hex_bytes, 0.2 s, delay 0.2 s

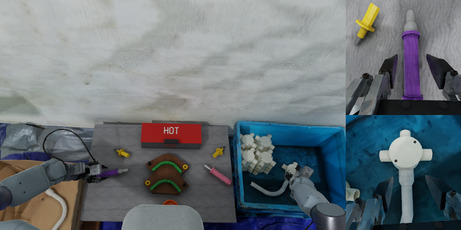R 665 1481 470, 26 86 43, 84 1 -54, 52. L -283 1353 444, 55 80 26, 19 18 -97, 45. Camera 1555, 2 87 49, 100 -2 0

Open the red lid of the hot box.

9587A15DC8D488772B03E7F67F885A7F580A801FFF
